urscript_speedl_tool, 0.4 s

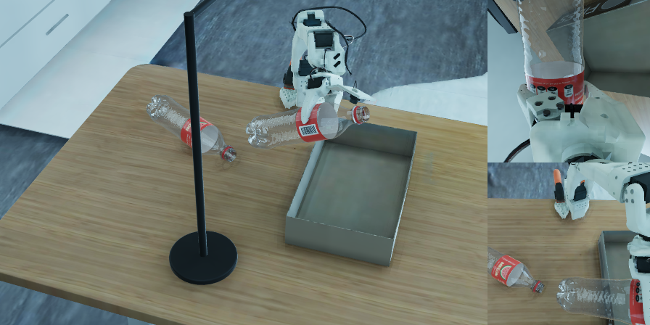R 135 766 1021, 2 72 -69, 68 50 54, 63. Camera 946, 0 64 77, 100 1 0

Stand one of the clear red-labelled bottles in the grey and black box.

speedl(in_tool([-0.106, 0.008, -0.017, 0.19, -0.57, 0.39]), a=5)
rq_move(139)
